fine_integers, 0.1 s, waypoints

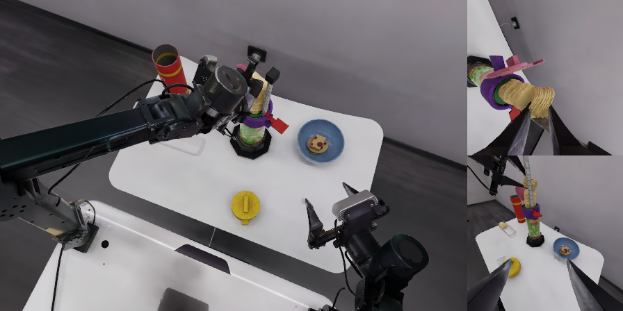R 257 -211 242, 69 64 -34, 68 -73 0, 87. L 406 3 312, 77 -29 -57, 54 -20 82, 26. Camera 75 -68 912, 28 10 -95, 34 -94 0
25727,-21058,24224,-21198,-8379,-14817,8707,40624,295,31231,18592,12913,6697,2613

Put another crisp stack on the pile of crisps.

25704,-21019,24185,-21186,-8374,-14841,8780,40624,295,31231,18557,12872,6657,2545
